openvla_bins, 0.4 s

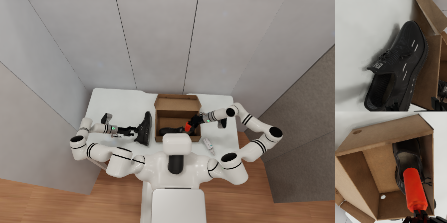R 141 75 1199, -61 24 76, -23 86 -46, 6. L -227 143 1272, 75 17 63, 60 -56 -56, 61. Camera 1329, 2 -47 -88

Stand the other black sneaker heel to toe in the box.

128 132 136 128 128 128 0 128 131 135 128 128 128 255
